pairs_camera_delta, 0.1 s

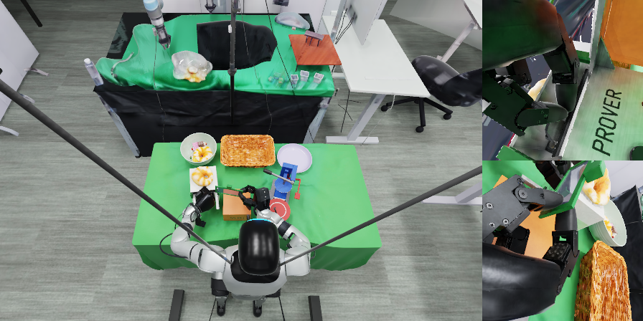R -9 150 1175, -98 -18 7, 18 -69 70, 1, tips -2 84 120, 4 93 121, -40 49 63. L -186 157 1264, -33 -51 79, -94 15 -29, 0, tips -11 -85 118, -8 -93 118, -51 -47 58. Camera 1265, 1 -53 -85

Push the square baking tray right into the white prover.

R: position x=+0 y=+0 z=+0 grip=-1 thumb thumb_x=+0 thumb_y=+0 thumb_z=+0 index index_x=+0 index_y=+0 index_z=+0 | L: position x=+0 y=-3 z=+1 rotation rx=-0.2 ry=+0.0 rz=-1.2 thumb thumb_x=+0 thumb_y=+0 thumb_z=+0 index index_x=+0 index_y=+0 index_z=+0
